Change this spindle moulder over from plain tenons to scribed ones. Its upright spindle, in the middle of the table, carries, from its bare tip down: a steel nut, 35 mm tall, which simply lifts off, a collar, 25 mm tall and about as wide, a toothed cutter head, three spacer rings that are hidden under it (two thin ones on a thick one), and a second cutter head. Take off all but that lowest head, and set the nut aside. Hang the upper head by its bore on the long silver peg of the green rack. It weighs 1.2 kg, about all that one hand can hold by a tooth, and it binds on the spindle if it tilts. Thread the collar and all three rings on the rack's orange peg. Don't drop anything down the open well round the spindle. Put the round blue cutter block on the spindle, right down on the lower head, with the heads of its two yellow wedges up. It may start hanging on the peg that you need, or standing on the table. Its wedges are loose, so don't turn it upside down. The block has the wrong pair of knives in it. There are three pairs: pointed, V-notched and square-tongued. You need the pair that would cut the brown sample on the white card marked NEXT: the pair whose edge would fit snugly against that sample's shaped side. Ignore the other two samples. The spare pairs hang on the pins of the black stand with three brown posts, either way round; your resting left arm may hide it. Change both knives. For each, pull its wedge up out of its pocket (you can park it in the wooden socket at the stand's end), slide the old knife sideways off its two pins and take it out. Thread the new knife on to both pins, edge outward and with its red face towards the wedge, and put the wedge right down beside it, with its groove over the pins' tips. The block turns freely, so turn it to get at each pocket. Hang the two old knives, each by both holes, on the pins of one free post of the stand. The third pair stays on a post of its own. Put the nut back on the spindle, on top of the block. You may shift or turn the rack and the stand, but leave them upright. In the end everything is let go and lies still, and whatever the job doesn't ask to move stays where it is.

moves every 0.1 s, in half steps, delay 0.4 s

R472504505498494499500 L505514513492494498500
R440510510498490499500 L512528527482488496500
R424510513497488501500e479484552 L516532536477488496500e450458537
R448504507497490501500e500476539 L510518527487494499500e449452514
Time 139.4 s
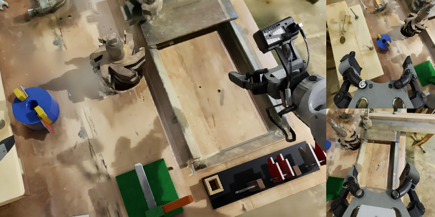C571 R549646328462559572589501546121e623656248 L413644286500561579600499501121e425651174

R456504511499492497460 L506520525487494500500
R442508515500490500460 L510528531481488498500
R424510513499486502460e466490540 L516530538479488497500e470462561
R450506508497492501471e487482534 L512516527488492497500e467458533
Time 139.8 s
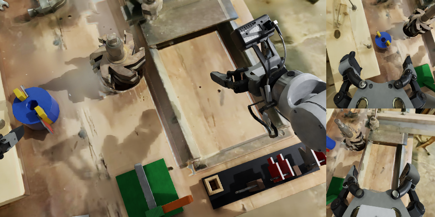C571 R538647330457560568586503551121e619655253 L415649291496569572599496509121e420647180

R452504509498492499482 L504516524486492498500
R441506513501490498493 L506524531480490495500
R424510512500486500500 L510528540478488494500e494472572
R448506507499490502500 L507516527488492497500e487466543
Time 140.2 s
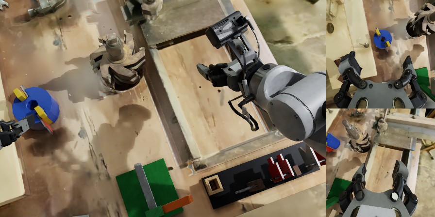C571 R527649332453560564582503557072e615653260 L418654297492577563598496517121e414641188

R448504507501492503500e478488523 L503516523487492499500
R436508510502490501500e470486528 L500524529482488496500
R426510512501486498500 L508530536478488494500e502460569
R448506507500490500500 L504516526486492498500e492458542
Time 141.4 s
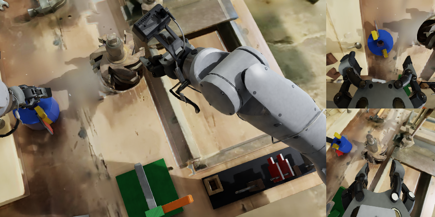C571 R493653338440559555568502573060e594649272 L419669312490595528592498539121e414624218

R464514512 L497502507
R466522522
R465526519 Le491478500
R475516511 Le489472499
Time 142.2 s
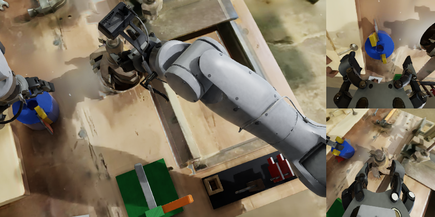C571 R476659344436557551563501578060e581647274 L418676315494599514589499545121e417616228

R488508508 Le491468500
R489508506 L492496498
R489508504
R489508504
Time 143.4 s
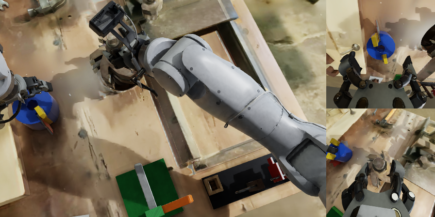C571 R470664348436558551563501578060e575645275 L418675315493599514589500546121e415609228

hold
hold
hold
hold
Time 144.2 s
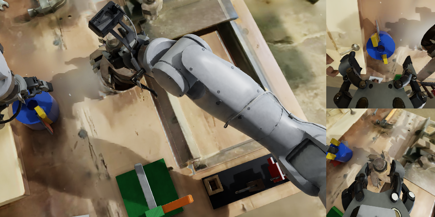C571 R470664348436557551562501578060e575645275 L418676315493599514589500546121e415609228

R500500500500500500460 L505548498
R500500500500500500460 L505546498
L507528499500500500483e503502503
L507512499500500500483e499496502
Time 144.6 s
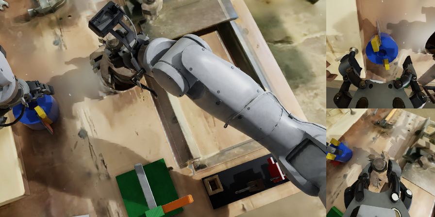C571 R470664348436557551562501578043e575645275 L417682316492599514589500546121e416611228

L500500500499502502489
L502498501500502500495
L502498501500502500495
L502500501500500500495
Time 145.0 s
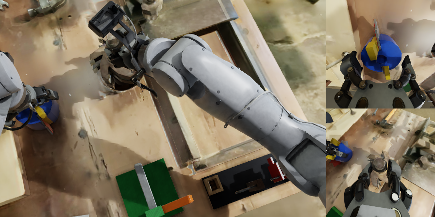C571 R470664348436557551562501578043e575645275 L417689315493599514589500547112e417614229

R499498502 L502500501500500500506
R497496501
R499482502
R499470502
R499462502
R497460501
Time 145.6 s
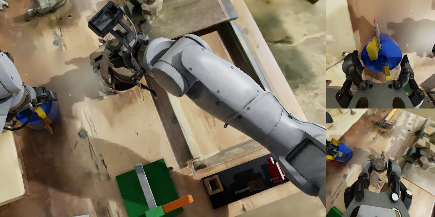C571 R470664348436557551562501578043e575645275 L417689315493599514589500546109e417613229

R498460499 L510500492500510500500
R497458501 L520500481500518500500
R497444501 L525502474500522500500e479486479
R497430501 L524506471498524499500e481486480
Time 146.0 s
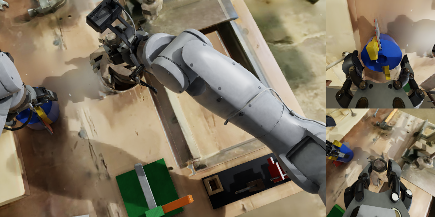C571 R470659348436558551562500578043e575644276 L417689315492599514589500546109e417613228

R518430504 L525506470498524499500
R538440504 L527504470498522499500
R563472511 L523506473498520499500
R573496514 L520506476498518499500
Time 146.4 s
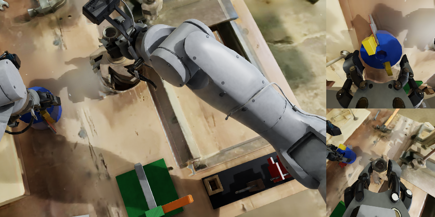C571 R470651348436558550562500578043e574641278 L421688313494598516594500535105e414612226

R577514513 L517508477498516499500
R549510507 L521508474498518499500
R520502505 L524508471498520499500
L528508469496522498500
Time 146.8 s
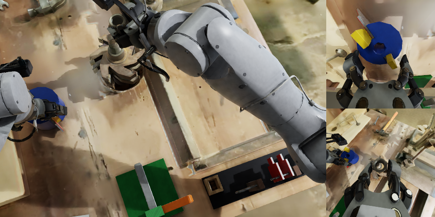C571 R476642348435557550562501579043e578639280 L425688309496598517597500523105e412610223

L528510469496524500500
L528510467496524500500
L529510465496524498500
L529510465496524498500
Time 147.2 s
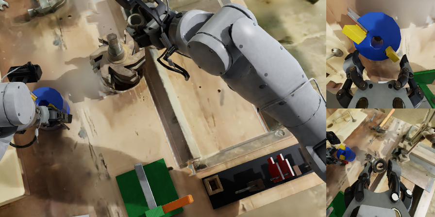C571 R485644350436558551562500578043e585641279 L429688305498598518600500508105e410610219

L527510466498522499500
L528510467498522499500e492488490
L527510466496524498500e493488490
L527510464496524500500
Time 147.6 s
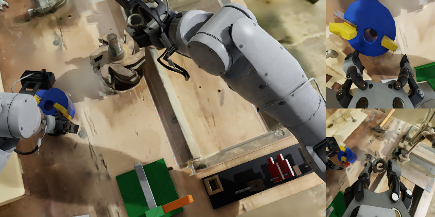C571 R485644350436558551562501578043e585641279 L433688301500598517600501494106e408609217

L527510466496522500500
L528508467496522498500
L527508466496524498500
L523506469498522499500
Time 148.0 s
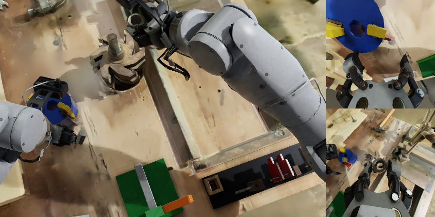C571 R485644350436557551562501578043e585641279 L438688296503598517597501476106e406607214

L521504472500522500500
L523502473500522500500
L521502472500522500500
L521502474500522500500
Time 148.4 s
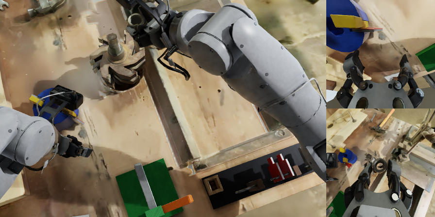C571 R485644350436557551562501578043e585641279 L443688291506599515593500462105e406607213

L521502474500520500500
L512502483500512500515
L503502493498504499515
L498500499498500499510
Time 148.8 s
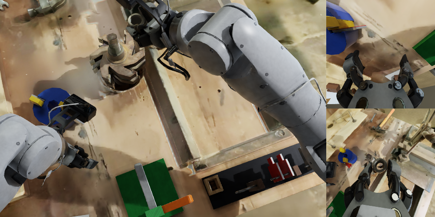C571 R485644350436557551562501578043e585641279 L448689285508599514585500447105e405606211

hold
hold
hold
hold
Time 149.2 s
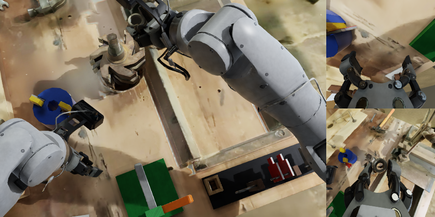C571 R485644350436557551562501578043e585641279 L450689283510599513580500441119e404606210

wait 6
L501480498
L501462498
L501456503
L500472504
L501478503
L500478500
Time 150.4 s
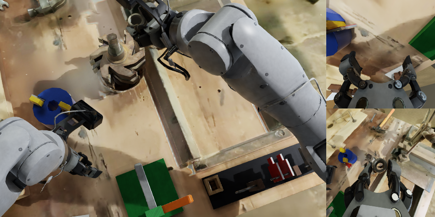C571 R485644350436557551562501578043e585641279 L450687282510599512580499441119e404605210

L501476503
L501480503e499480502
L502484501e499478502
L497486501
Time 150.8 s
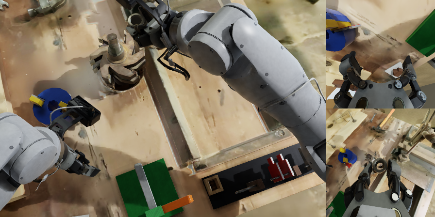C571 R485644350436557551562501578043e585641279 L450681282510599512580499441119e404603209

L500486500
L500486500
L502490501
L502494501
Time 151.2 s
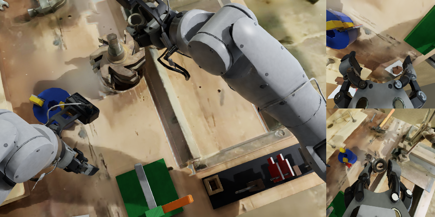C571 R485644350436557551562501578043e585641279 L450678283510599512580500441119e403600209

hold
hold
hold
hold
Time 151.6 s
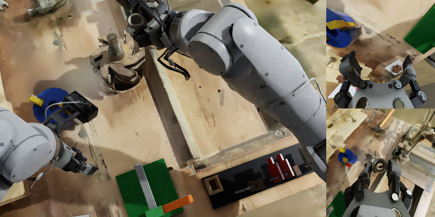C571 R485644350436557551562501578043e586641279 L450676283510599512580500441119e403599209

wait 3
R529510504500502500490 L491500509500490500500
R558520507500504500490 L485500518501478498500
R566526510501506498490 L485500519502476496500
R564526509501506498490 L487502518500478496500
R566526510500506500490 L485504519498474495500
R563524511500508500490 L487504518500476496500
R564524509500508500490 L489504519499478497500
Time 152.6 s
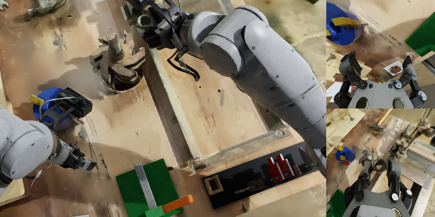C571 R492646351437557552564500577043e590643277 L448675285509599514586499449119e403599209

R567526508500506500490 L488504521499476497500e505494513
R564526509 L488502521499478497500
R564526509500506500490 L485500519498478499500
R568524509500508500490 L486502522499474497500
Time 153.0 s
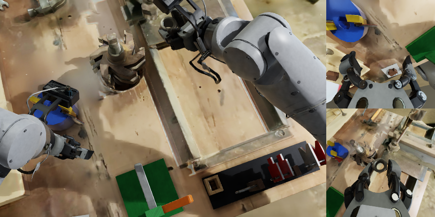C571 R504650352439557555567500574043e600646274 L446675288509598516593497465119e404600210

R565526508501508498490 L488502521499476497500
R535514505 L487502525498474499500
R511506501 L485504528498468499500
L483504532498464499500
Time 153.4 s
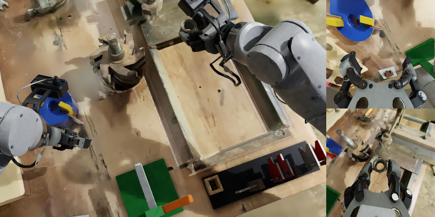C571 R517655354441557557569500572043e608647270 L443675292508598516598495481119e405599212

L483504532498464499500
L485504533498466499500
L482504534497466501500
L482504534497464503500
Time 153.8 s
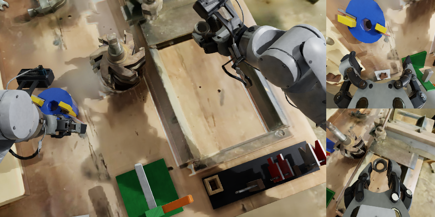C571 R523658355443558559571500570043e613648267 L439675298505598517600494503119e406600215

L484504535497464503500
L488504532498468504500
L490504526498474504500
L492504523499480502500
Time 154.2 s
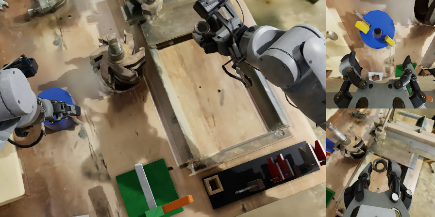C571 R523657355443557559571500570043e613648267 L435675304500599516595495530119e409600220

L496504514500488500500
L496504509499490502500
L496504509499490502500e511490514
L496504514499490502500e510490516
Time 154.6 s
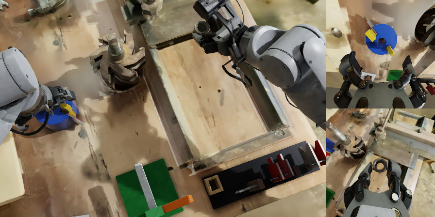C571 R523657355443557559571500570043e613648267 L433675310495599514587497549119e413601226

L490500513500488504500
L492500514500488504500
L494502513498490504500
L498502508499494502500
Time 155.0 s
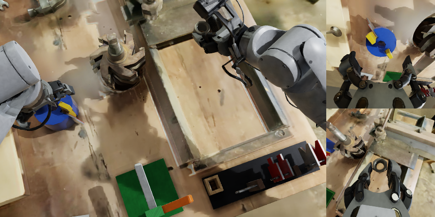C571 R523657355443557559571500570043e613648267 L432675312494599513583498556119e415601228

hold
hold
hold
Re517478510
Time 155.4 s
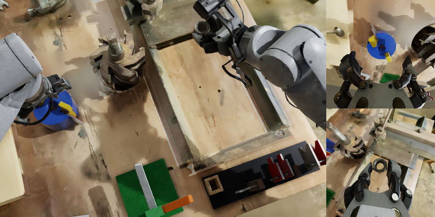C571 R523657355443557559571500570043e613647267 L431675314490599512578500562119e417600231

Re536456518
R504500502e542442524
R504498502e539436525
R505502502e539428525
R509504504e539420525
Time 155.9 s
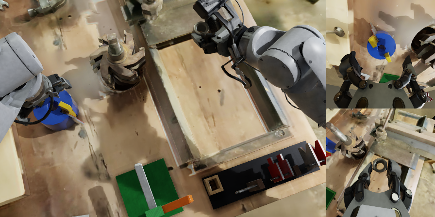C571 R522658355442557558571501570043e615645268 L431675314490599512578500563119e417600231

R515506507e538414524
R516506507e534410522
R518508508e530406520
R518506508e524398520
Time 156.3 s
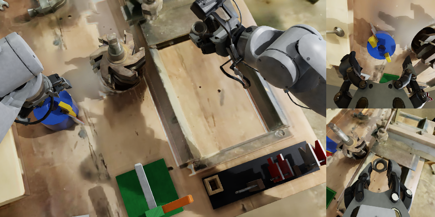C571 R521657354441557558570500571043e621635272 L431675315490599512578500563119e417600231

R519506506e519388520
R524508511497506501490e515378520
R529508513497508501490e511366518
R536510517498510499490e509370515
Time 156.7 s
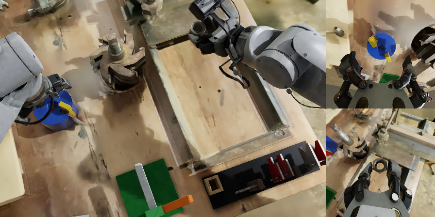C571 R520657354441557558570499572043e624625275 L431675314490599512578500563119e417600231

R545510523498512499490e509388509
R550510525498514499490e511406505
R554508527498516499490
R553508529498516499490
